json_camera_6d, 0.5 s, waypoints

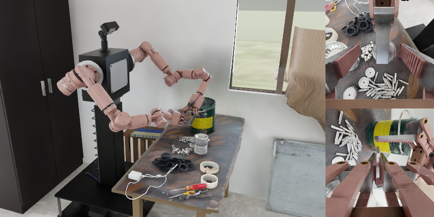R 145 83 1992, 57 19 80, 29 -96 3, 4. L 145 82 1984, -45 85 -26, -77 -23 60, 69. Camera 929, 0 -94 -34
{"right": {"position": [0.145, 0.083, 1.992], "rotation": [-0.770, -0.221, 0.598, 0.293, -0.956, 0.025], "gripper": 0.004}, "left": {"position": [0.145, 0.082, 1.984], "rotation": [-0.453, -0.472, -0.756, -0.767, -0.226, 0.600], "gripper": 0.069}}

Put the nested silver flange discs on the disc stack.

{"right": {"position": [0.144, 0.087, 1.992], "rotation": [-0.771, -0.220, 0.598, 0.296, -0.955, 0.029], "gripper": 0.000}, "left": {"position": [0.144, 0.079, 1.984], "rotation": [-0.457, -0.477, -0.751, -0.767, -0.217, 0.604], "gripper": 0.067}}
